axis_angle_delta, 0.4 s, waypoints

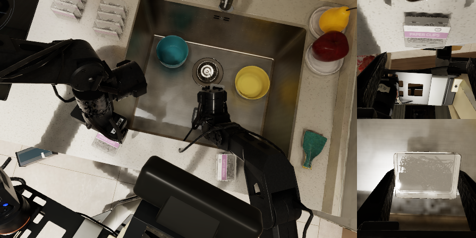R 420 11 75, 38 12 -92, 29 -96 0, 66. L 219 221 294, -32 -1 -95, 2 -100 0, 88. Camera 241 33 903, 14 7 -99, 45 -89 0

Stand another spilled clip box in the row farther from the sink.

right position: 0.1 0.1 0.2; rotation: 0.53 -0.77 -0.36 0.2; gripper: 5.5
left position: -1.2 -0.3 -6.0; rotation: -0.05 1.00 0.02 16.5; gripper: 8.9
